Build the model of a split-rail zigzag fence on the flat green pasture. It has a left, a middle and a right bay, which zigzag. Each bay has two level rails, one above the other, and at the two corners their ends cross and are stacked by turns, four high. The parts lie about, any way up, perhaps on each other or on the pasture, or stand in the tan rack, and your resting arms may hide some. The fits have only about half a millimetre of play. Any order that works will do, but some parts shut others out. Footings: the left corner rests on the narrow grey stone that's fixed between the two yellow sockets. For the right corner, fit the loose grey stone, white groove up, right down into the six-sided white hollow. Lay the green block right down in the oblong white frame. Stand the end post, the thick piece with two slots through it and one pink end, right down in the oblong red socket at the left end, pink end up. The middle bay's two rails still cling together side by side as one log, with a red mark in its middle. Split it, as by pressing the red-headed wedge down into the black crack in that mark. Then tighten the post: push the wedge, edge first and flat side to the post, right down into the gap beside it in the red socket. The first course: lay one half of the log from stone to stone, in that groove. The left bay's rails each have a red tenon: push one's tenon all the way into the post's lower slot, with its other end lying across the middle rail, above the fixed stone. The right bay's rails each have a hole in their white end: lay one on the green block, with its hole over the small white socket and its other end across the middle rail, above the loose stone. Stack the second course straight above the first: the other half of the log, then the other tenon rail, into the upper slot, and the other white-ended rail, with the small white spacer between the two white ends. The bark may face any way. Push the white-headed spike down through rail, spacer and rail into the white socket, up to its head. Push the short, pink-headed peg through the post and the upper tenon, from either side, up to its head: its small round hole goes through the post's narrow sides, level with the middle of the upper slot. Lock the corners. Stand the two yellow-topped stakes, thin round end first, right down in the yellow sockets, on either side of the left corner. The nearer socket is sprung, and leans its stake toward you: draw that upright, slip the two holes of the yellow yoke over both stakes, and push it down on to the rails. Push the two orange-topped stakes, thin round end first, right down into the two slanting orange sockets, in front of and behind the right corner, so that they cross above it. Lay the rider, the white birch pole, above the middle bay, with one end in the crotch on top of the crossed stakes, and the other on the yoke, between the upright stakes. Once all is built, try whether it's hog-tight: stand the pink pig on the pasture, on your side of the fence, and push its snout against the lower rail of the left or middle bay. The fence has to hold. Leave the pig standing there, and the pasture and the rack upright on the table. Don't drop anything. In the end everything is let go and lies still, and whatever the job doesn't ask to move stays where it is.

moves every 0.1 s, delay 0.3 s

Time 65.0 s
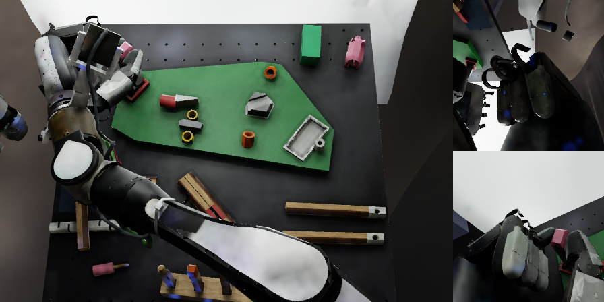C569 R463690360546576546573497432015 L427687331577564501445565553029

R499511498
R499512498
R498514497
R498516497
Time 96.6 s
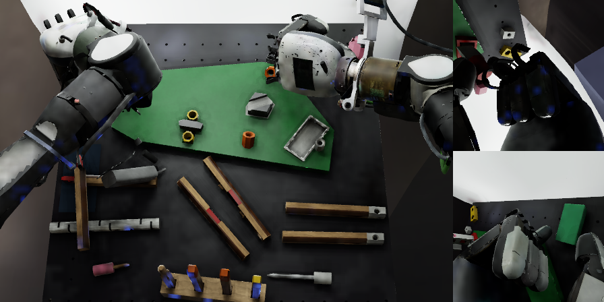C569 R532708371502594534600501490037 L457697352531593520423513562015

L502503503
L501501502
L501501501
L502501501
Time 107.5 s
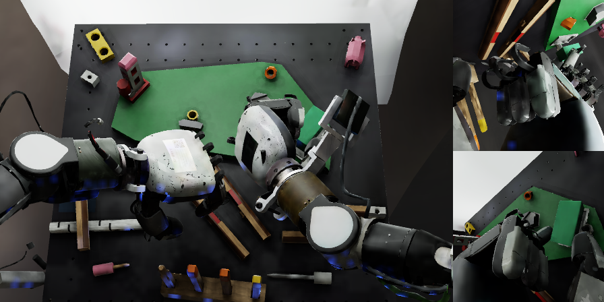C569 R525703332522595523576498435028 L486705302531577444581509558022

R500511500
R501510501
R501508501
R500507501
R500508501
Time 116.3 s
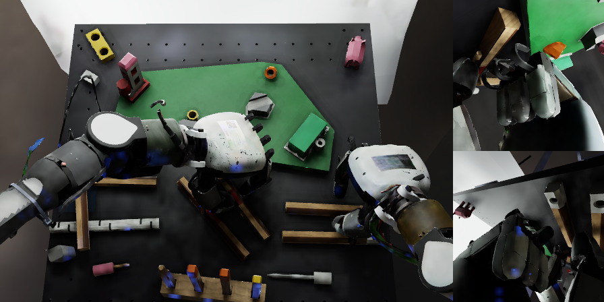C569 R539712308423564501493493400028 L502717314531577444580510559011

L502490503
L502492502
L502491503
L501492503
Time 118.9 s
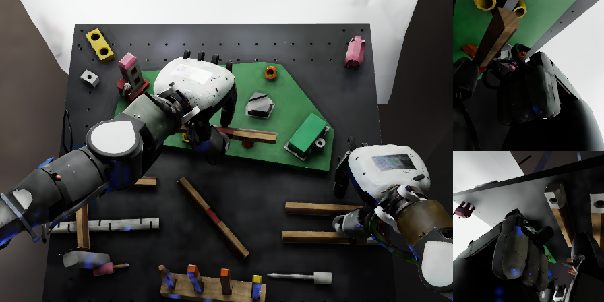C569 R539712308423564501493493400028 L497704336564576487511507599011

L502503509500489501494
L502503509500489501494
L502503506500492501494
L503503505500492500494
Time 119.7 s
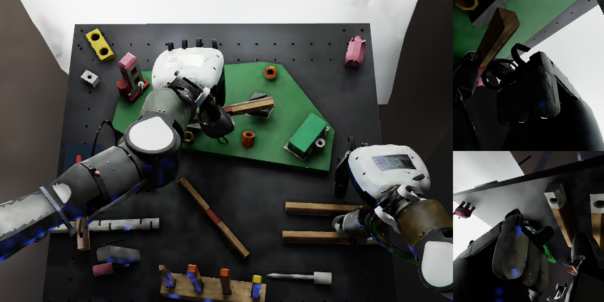C569 R539712308423564501493493400028 L497706344564576508479508598011

L504502501
L502501500
hold
hold
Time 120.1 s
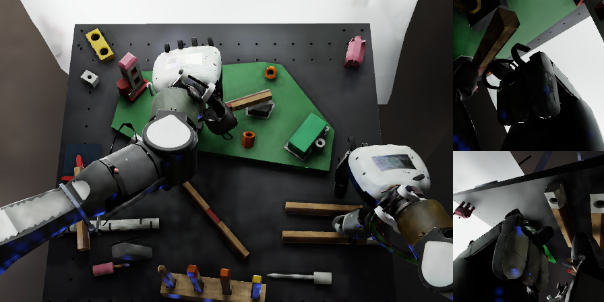C569 R539712308423564501493493400027 L497707346562577513469508595011

hold
L501504499
L501507498500501500494
L501505498
L499508498
L500508499
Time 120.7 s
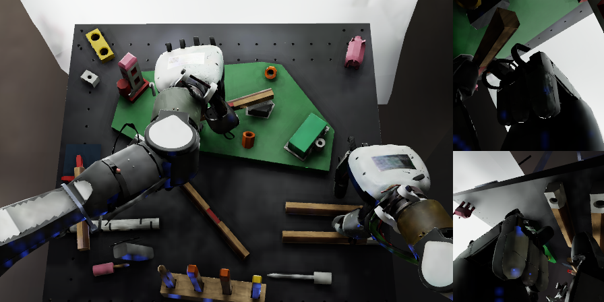C569 R539712308423564501493493400027 L498707346563577514470508595011

L500507499
L500504499
L500502499
hold
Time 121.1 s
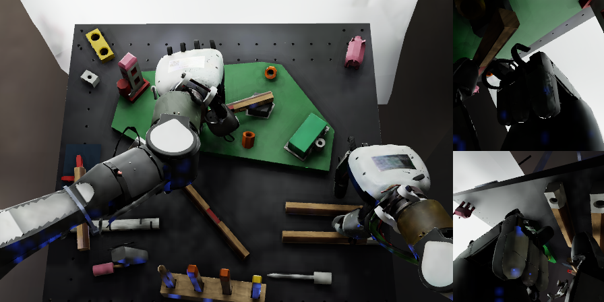C569 R539712308423564501493493400027 L497709346563577514470508595011

hold
L500502500
L500502500
hold
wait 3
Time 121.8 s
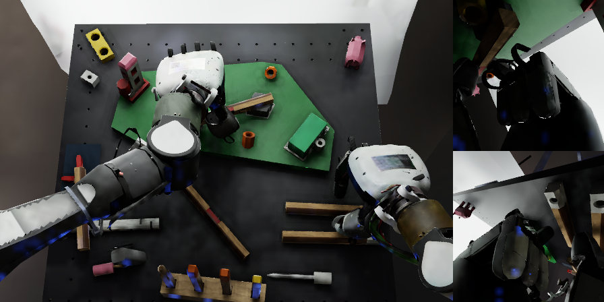C569 R539712308423564501493493400027 L497710346563577514470508595011

R498503499 L500501499500501500507
R495507499500499501500
R495511498
R495514499
R496514499
R495513498
R495509496499499500495 L500500500500500500518
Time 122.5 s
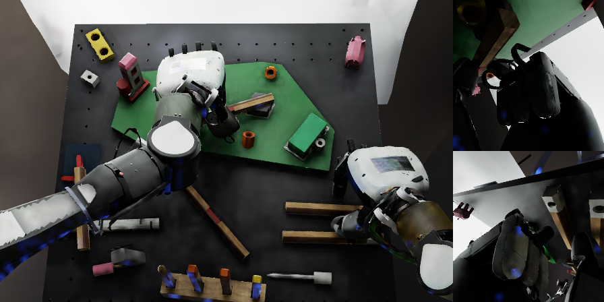C569 R539714308423564502493494400027 L498710346563577513471507595011

R496506495498499500495 L500500500500500500518
R496505495498499500493 L500500500500500500509
R496505496498499500493 L500499501500500500507
R496505496499499500493 L500499501501500500505
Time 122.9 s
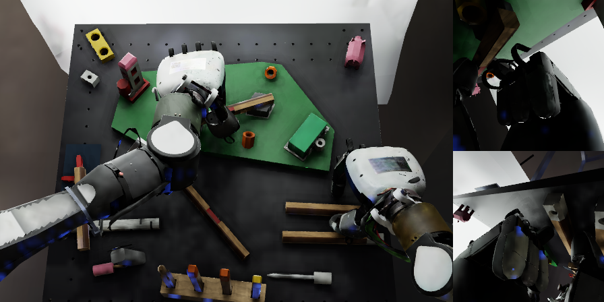C569 R538716310423564503492496400025 L498710346563577513471507595013

R496505497499499500493
R496505497499499500494
R496505498499499499495
R497504499500499499495
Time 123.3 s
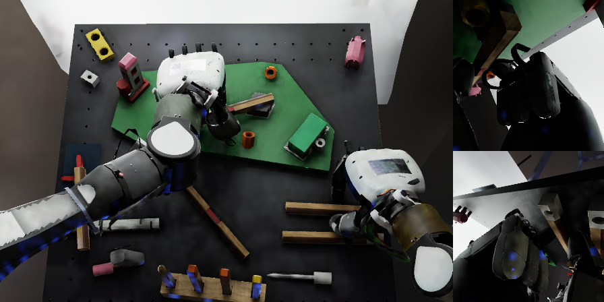C569 R538716309423563502492494400017 L498710346563577513471508595017

R497504500500499500495
R497504500500499500495
R498504500500500500495
R497505500500500500507
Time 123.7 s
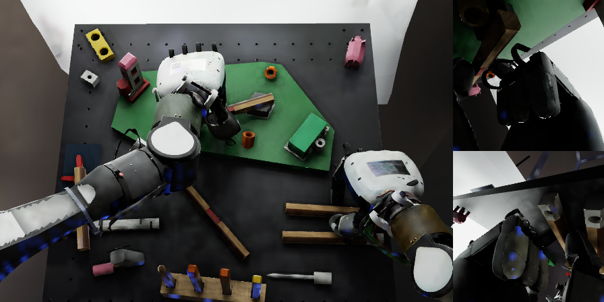C569 R538716308423563501493493400012 L498710346563577513471507595017

R497498500 L500495501499499500500
R497490500 L499489502
R497484500 L499480502
R498481499 L500473503
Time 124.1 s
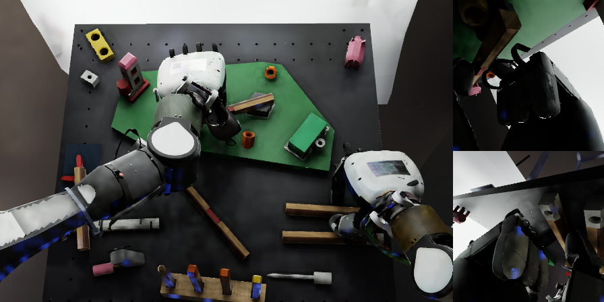C569 R538716308423563501493494400012 L498710346563577513471508595017

R500487500 L499480503
R500494500 L499490503
L499497501
R498500499
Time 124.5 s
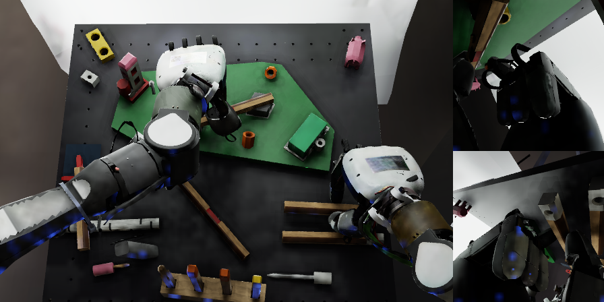C569 R537713308423564501494493400012 L498706346562577512471509595017

hold
hold
hold
hold
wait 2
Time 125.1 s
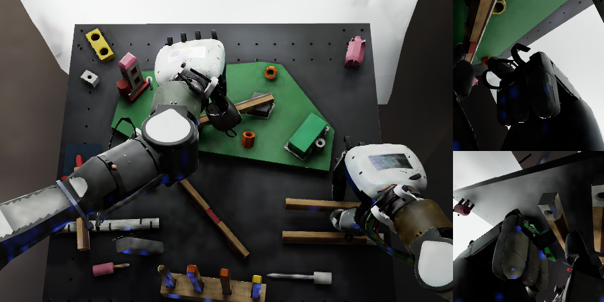C569 R537711308423564501493494400012 L498703346563577513471508595017

hold
R495491509499507500490 L497498498500507504500
R490482519499514500492 L495496497499514507500
R482478529501517502493 L494494497499515506505
R477482531501515503493 L493492498501513505505
R479488526500511503493 L493494498501510504500
R481491529500511501493 L493496496501510504500
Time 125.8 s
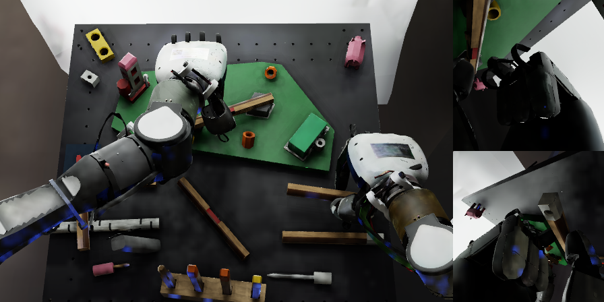C569 R538708311425566508483493402012 L496703345558581506479507598018

R483493533500513500493 L492496495501512505500
R482494532501512500493 L492496495501511504500
R480496532501512501493 L490496495502512504500
R480499533500514501493 L487497493502514506500
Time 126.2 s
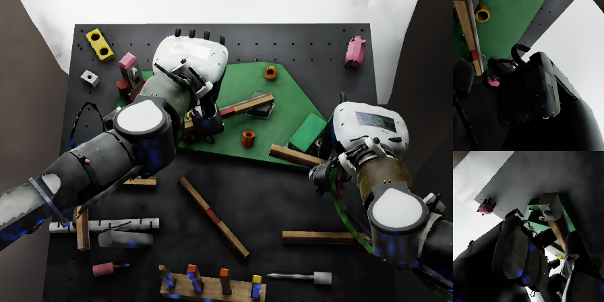C569 R531703323427564522464492407012 L493702343551586497498505600019

R485500524500509500493 L490498494501509504500
R488503517500508500493 L489498494502510503500
R490507515500509500493 L486499491504515506500
R493507515500509499493 L483499488505516506505
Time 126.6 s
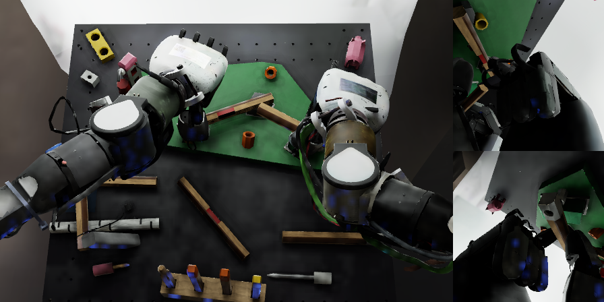C569 R525701335431564535449492414012 L490701341542590490515503599019

R492505511500507499493 L479501487504516507505
R495503506500504500493 L477501486505516508505
R498501503 L478500486505515506500
L476501485506515508500
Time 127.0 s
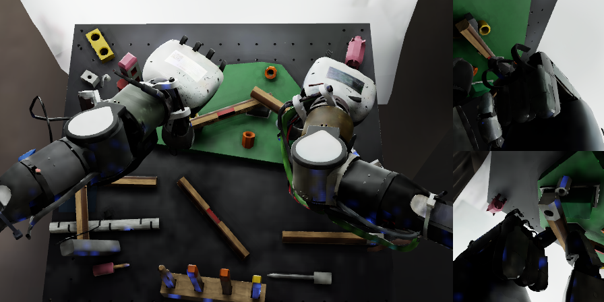C569 R523703340435564541441492420012 L486700338534593489532500595019

R501500502 L476502484506513508500
L481502487505511504500
L487502490503510500500
L482502489506512504500
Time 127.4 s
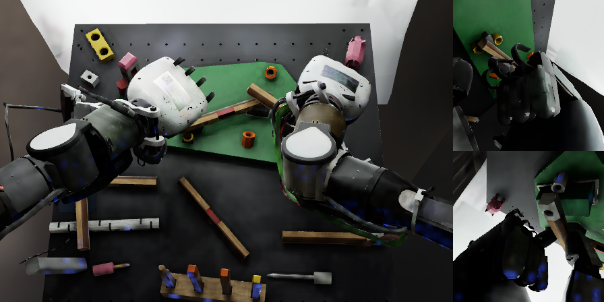C569 R522703341436564543439492421012 L477700333518598492555497583020

L475503486508514509500
L473504483508514509505
L473504482508514508505
L473504481508513508505
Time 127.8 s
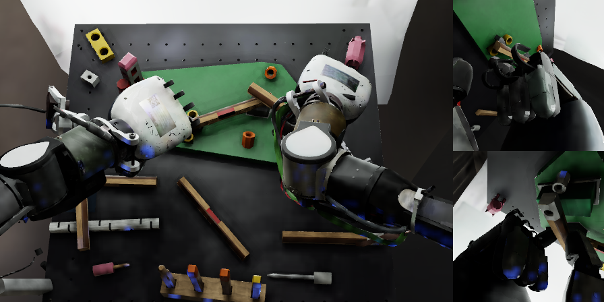C569 R522703342437564543438492422012 L471701329512599498569493572020

L473504482509514508500
L474505482509514508500
L474506482509513508500
L476507483508513508500
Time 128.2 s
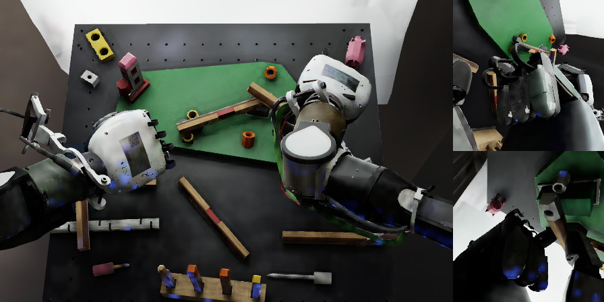C569 R522703342437564543438492422012 L461702323500599512583494555022

L479508485507512507500
L486506490505508505500
L489506491505507504500
L490505493506508503500
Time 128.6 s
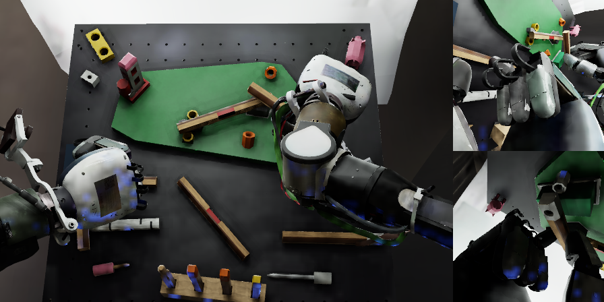C569 R522703342437564543438492422012 L453704318492596527593497537022

L491506491504507503500
L492505494504505503500
L492505496505505502500
L492506496506506502500
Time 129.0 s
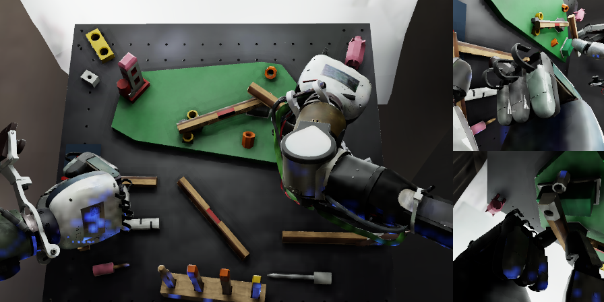C569 R522703342437564543438492422012 L449705316491593536596499527022

L492508496506507503500
L495508496505506502500
L498506497502503500500
L500504498
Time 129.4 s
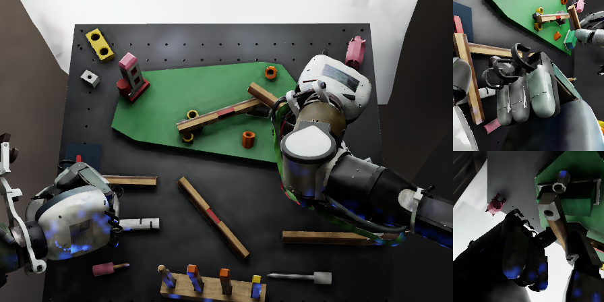C569 R522703342437564543438492422012 L446706314491588546598501518022

L500502500
hold
hold
hold
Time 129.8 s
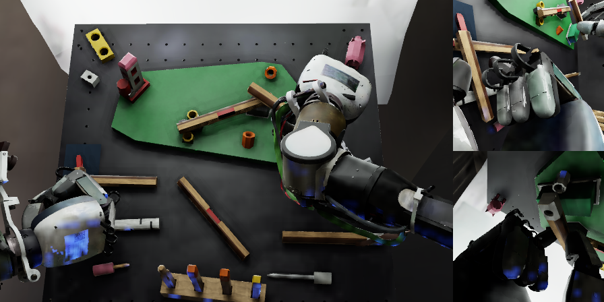C569 R522703342437564543438492422012 L445708313492587549599501514022

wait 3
R500503500
R500506500
R499508499
R500508499
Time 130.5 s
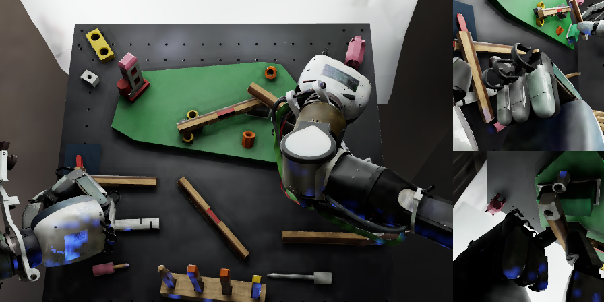C569 R522703342437564543438492422012 L445708314492587549599501514022

R499505499
R500502500
hold
hold
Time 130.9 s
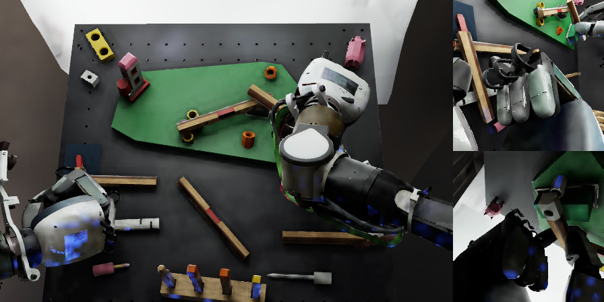C569 R522705342437564544438492422012 L445708314492587549599501514022

hold
R500501501
R500502501
hold
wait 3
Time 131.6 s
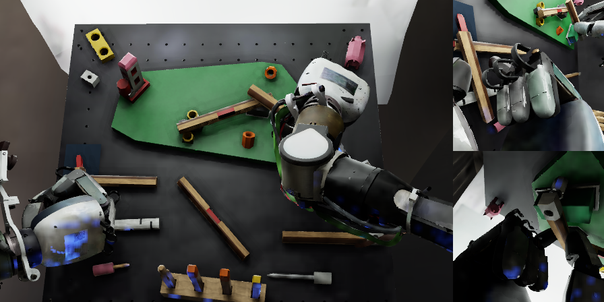C569 R522706342437564544438492422012 L445708314492587549599501514022

L500504500
L499508501
L499512501
L500513501
L501513501
L501511501
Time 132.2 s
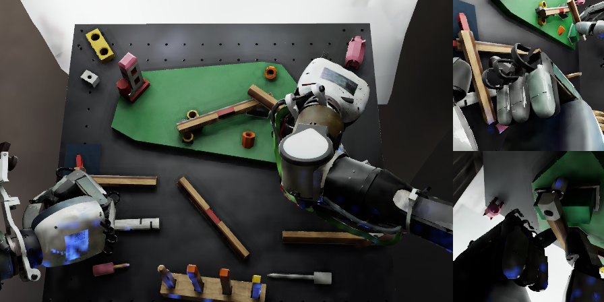C569 R522706342437564544438492422012 L444710314492587549599501514022

R499500500500500500517 L501507500499501500475
R499500500500500500517 L500503500500501500475
R500500500500500500513 L500500501500500500488
R500500500500500500508 L500500500500500500492
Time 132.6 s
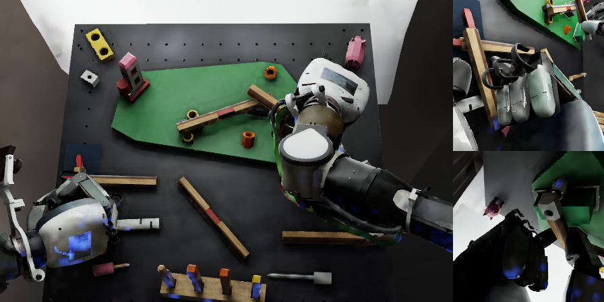C569 R522706342437564544438492422012 L444713314492587549599501514022

R501500500500500500506 L500500500500500500492
R501500500500500500505 L500500500500500500492
hold
hold
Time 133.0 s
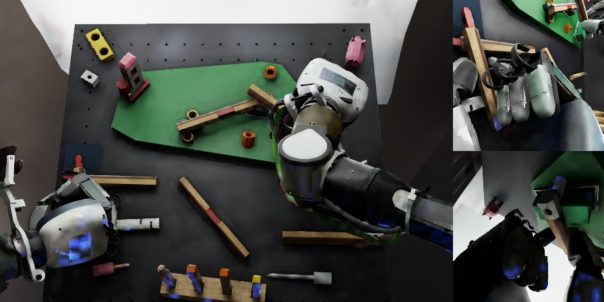C569 R521706342437564544438492422017 L444714314493587549599501513012

R501494501 L500494501
R502489501 L500487500
R501481501 L500483500
R501475501 L500480501
R501482501 L499486502
R501492501 L499492502
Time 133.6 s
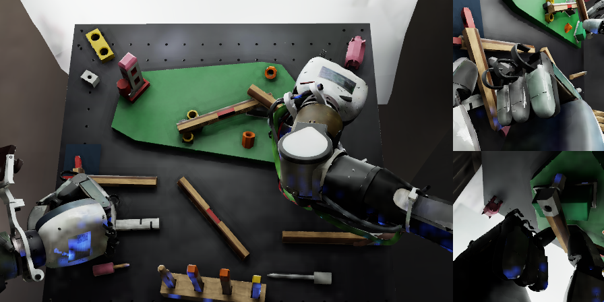C569 R521704342436564543439491422018 L444713314492587548599502513012

L499497501
hold
hold
hold
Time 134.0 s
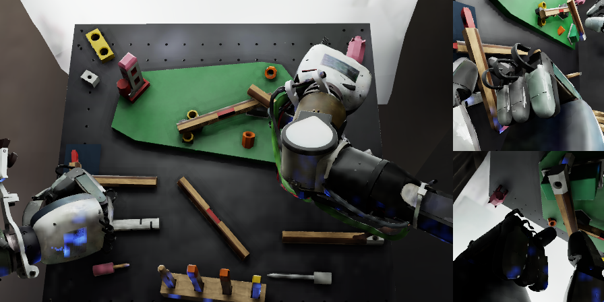C569 R521698343436563544439492422018 L444709314492587549599501513012

R501498498501493500500
R500496496502485499500
R501496495502481499505
R502496495503481499505
R502496494503482498505
R502497493503481498500
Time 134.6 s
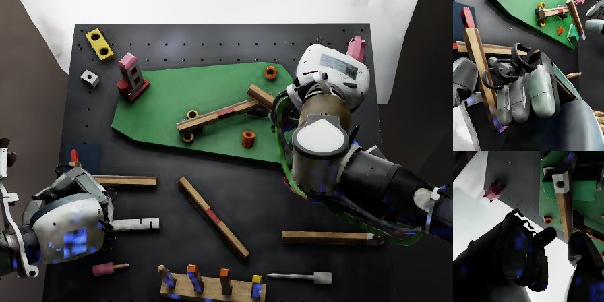C569 R520698342432564536449494414018 L444708314492587549599501513012

R500497492503481498500
R501498491503481497500
R501498491503482497500
R500499491503482496500
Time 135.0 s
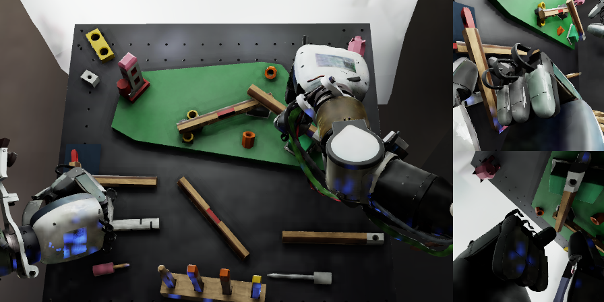C569 R520696339426565519474499404019 L444708314492587549599501513012

R500499491503481496505
R500499490503481496505
R500499489503482496505
R500499490503482496500
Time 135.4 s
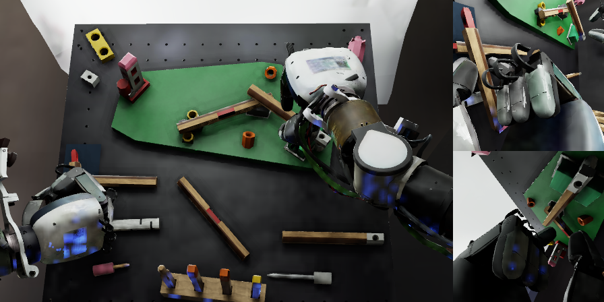C569 R520696336427568505496503400019 L444708314492587549599501513012

R499500489504481496500
R499500489504482496500
R501501489503482496500
R500500490503482496500
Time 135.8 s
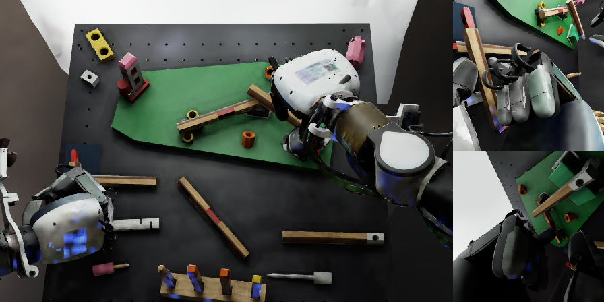C569 R519695332433573488526508404020 L444708314492587549599501513012

R500500491504482496500
R501500491504483496500
R501500491504483496505
R500500491504482497505
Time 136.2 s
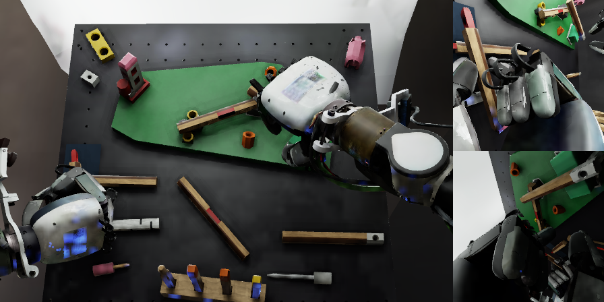C569 R517695327442578476550511414020 L444708314492587549599501513012

R500501491504482497505
R500501490503483497500
R500501490503482497500
R499500491504482497500
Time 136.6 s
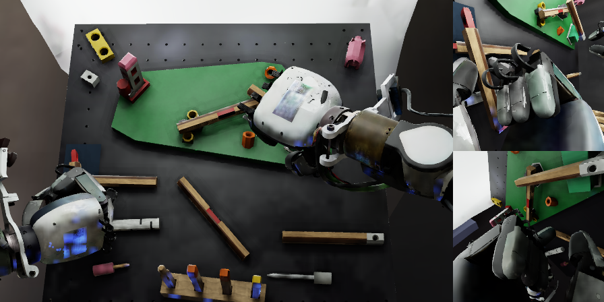C569 R517695323455583468571512431021 L444708314492587549599501513012

R499501491504482497500
R498500491504481497500
R498500491504481497500
R496501491504481497500
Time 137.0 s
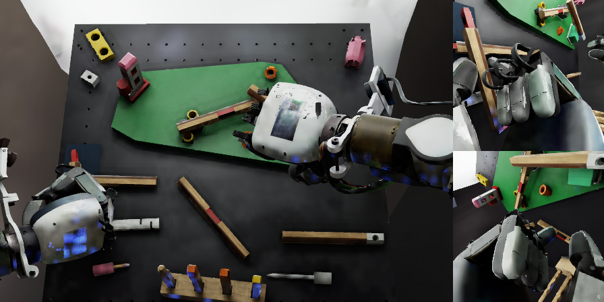C569 R517696319466586463585511448021 L444708314492587549599501513012

R496501491503482498500 L510494509497495502492
R496501492502484498500 L520487518493491504492
R497500494502488498500 L523482521496492503492
R497500496502489499500 L525483526500492501492
